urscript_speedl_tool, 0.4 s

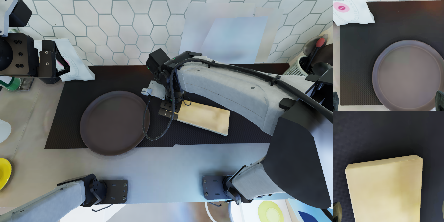R 32 484 247, 3 98 18, 30 -18 94, 98. L -276 249 215, -2 89 46, 100 2 2, 98. Camera 549, 1 92 40, 100 -1 0

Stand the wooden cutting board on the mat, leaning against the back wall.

speedl(in_tool([0.004, 0.001, 0.001, -0.01, 0.01, 0.00]), a=5) # right
rq_move(0) # right
speedl(in_tool([0.000, 0.000, 0.000, 0.00, 0.00, 0.00]), a=5) # left
rq_move(0) # left
